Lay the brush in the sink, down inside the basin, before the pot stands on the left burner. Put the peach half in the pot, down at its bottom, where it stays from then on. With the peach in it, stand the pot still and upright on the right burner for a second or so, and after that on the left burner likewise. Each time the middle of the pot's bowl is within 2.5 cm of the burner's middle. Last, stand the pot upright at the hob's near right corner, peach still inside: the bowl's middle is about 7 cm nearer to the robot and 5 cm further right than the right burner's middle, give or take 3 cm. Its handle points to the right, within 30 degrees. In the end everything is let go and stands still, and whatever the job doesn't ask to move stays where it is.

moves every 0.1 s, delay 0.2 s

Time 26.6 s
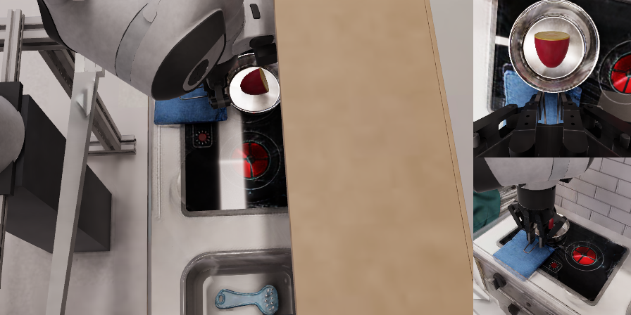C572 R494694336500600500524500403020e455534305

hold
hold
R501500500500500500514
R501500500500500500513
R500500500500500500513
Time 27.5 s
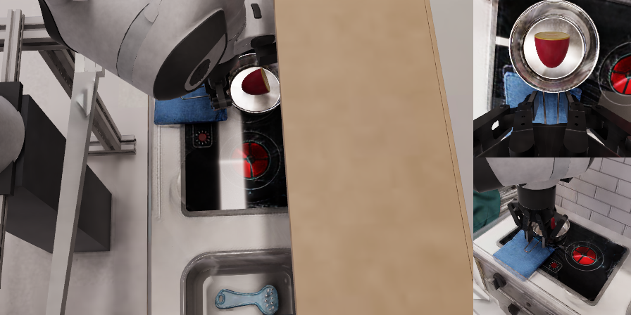C572 R494694337500600500524500403033e455534305

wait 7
R500500500500500500467
R500499500500500500467
R500499500500500500470
R500499500500500500479
R500493499500500500480
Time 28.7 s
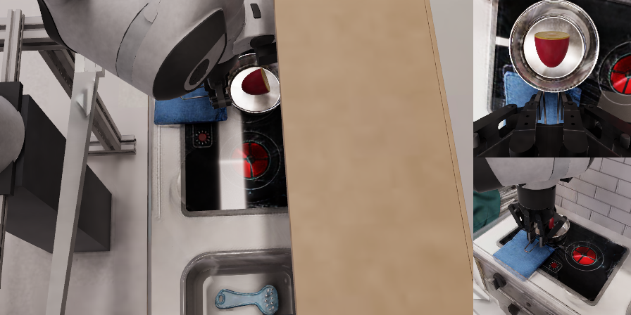C572 R494694336500600500524500403020e454534306

R500486499500500500480
R498486480500488500490
R496491463500476501490
R495498449501472501490
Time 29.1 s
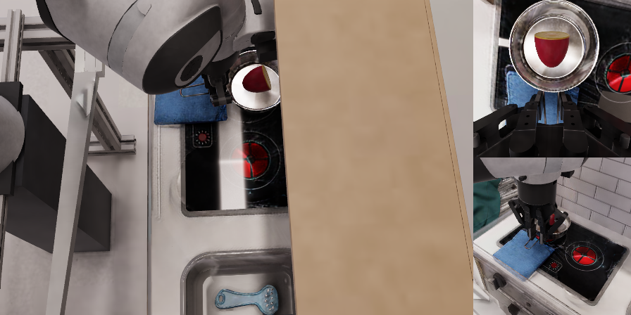C572 R494690335500600500527500404020e451532304

R497500448501469500490
R496500451500468500490
R496500449500469500490
R496499448500468500490
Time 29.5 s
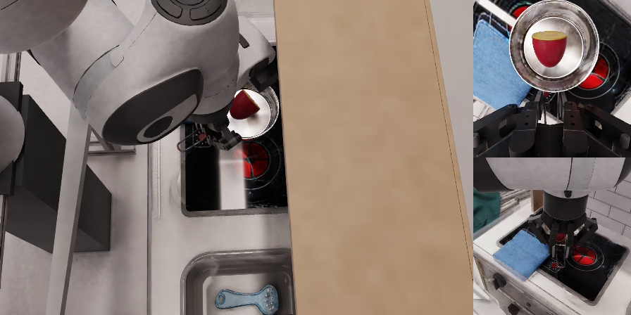C572 R492689313500600500570500428020e443530295

R496499448501468500490
R496500451501469500490
R497501451500470500490
R498509467500480500490
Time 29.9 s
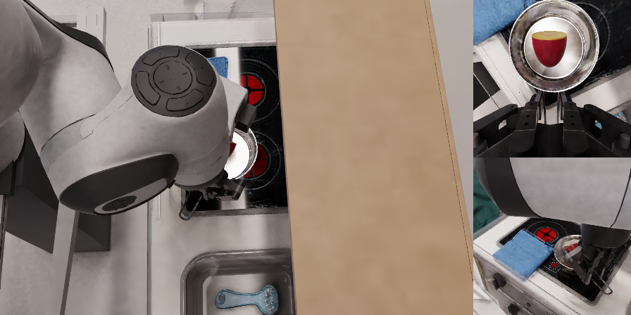C572 R490689291500600500595500468020e438530286

R500515483500489501490
R501515498501495501490
R503508498e505508488
R501502498
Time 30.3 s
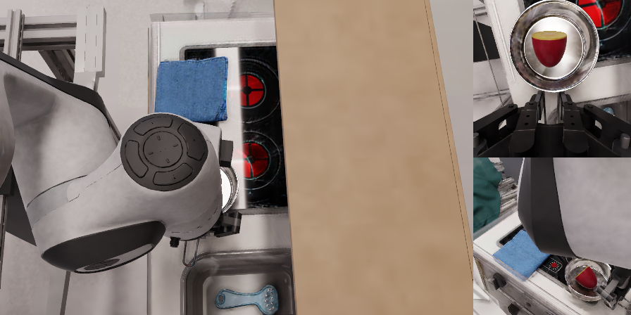C572 R489693282500600500599501488020e437533279

hold
hold
hold
R500501500500500500530
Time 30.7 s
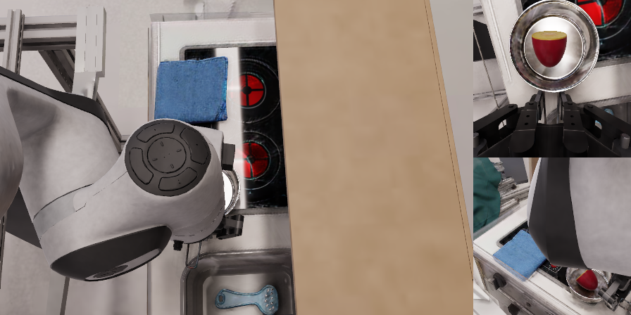C572 R489694282500600500599500488020e438534277

R500501500500500500530
R500501500500500500530
R500500498500500500522
R500493499500500500513
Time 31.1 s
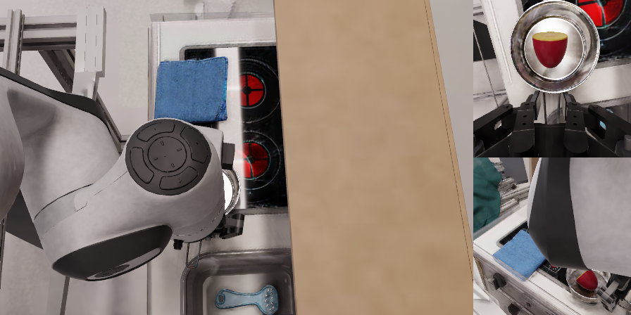C572 R489694282500600500599500488032e437534277

R500486500500500500505
R502473493
R504466486
R504473484
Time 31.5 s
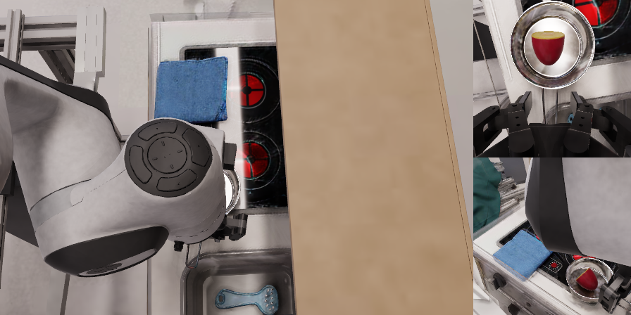C572 R490689281500600500599500488050e434532280

R503484490
R502495499
R500498499
hold
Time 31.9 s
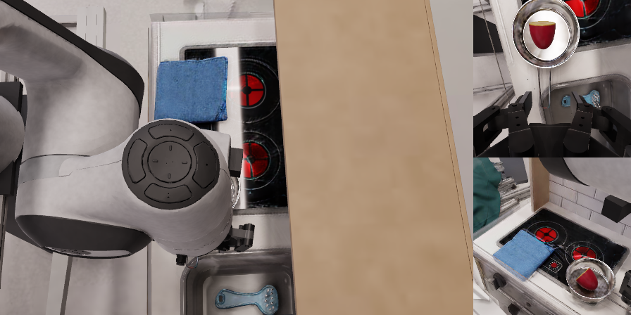C572 R492681276500600500599500488050e428527288

hold
hold
hold
hold
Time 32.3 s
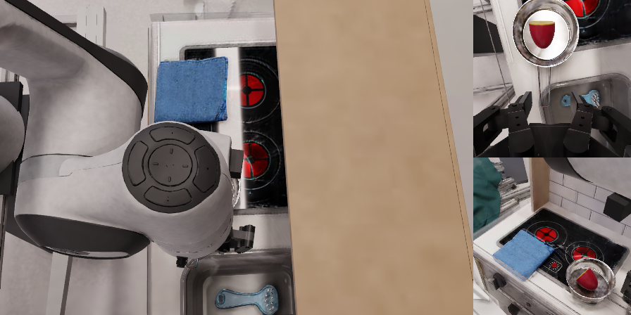C572 R491681276500600500599500488050e428527288

hold
hold
hold
hold
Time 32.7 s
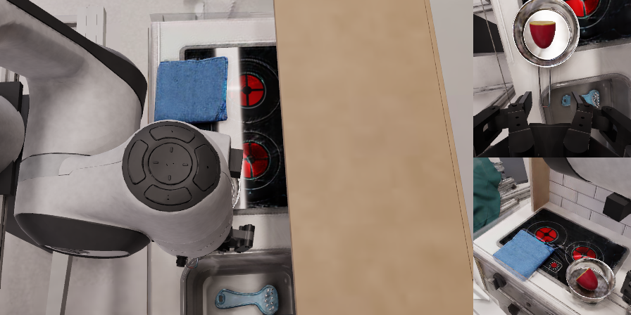C572 R491681276500600500599500488050e428526288

hold
hold
hold
hold
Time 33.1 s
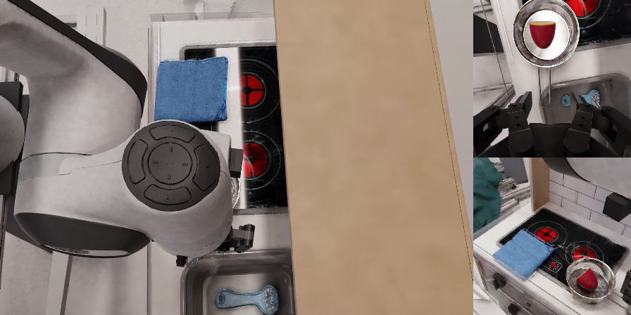C572 R491681276500600500599500488050e428526288

done
